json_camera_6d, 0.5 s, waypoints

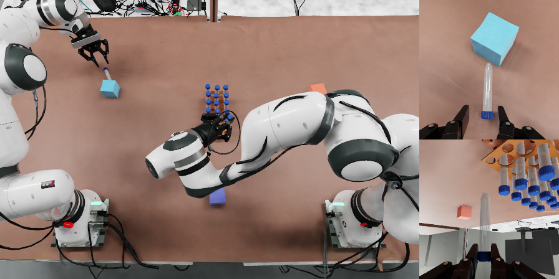R 70 -76 915, 65 -46 61, -71 -65 28, 20. L -507 -363 1185, 19 65 73, -90 41 -14, 41. Camera 1045, -1 -35 -94
{"right": {"position": [0.070, -0.076, 0.915], "rotation": [-0.266, 0.610, 0.746, -0.709, -0.648, 0.277], "gripper": 0.020}, "left": {"position": [-0.507, -0.363, 1.185], "rotation": [0.395, 0.634, -0.665, -0.900, 0.414, -0.141], "gripper": 0.041}}

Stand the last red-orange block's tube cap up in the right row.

{"right": {"position": [0.067, -0.078, 0.915], "rotation": [-0.265, 0.600, 0.755, -0.705, -0.654, 0.273], "gripper": 0.000}, "left": {"position": [-0.515, -0.369, 1.189], "rotation": [0.396, 0.652, -0.647, -0.903, 0.404, -0.145], "gripper": 0.042}}
